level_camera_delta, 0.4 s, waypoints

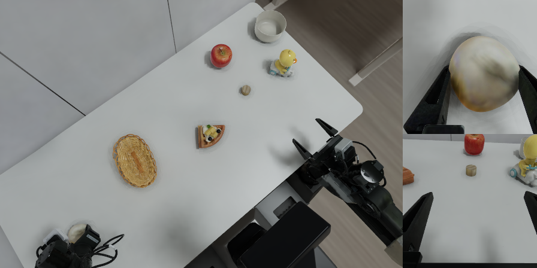R 317 723 199, -63 4 78, 78 -4 63, 92. L -370 819 -102, -43 81 39, 68 0 74, 58. Camera 839, 0 97 26, 100 0 0

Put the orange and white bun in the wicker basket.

L503458497499500499460
